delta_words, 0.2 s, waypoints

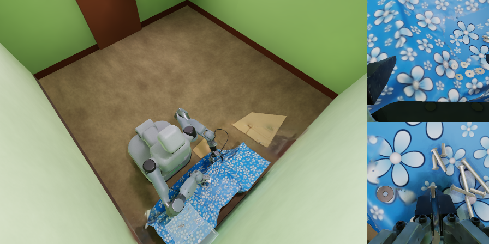R 220 1859 329, 34 94 0, -3 1 -100, 5. L 337 1752 486, 31 59 -75, -91 -4 -41, 101. Camera 1860, 0 88 48, 100 0 0

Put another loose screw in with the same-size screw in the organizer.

R left 1 up 4 close 4
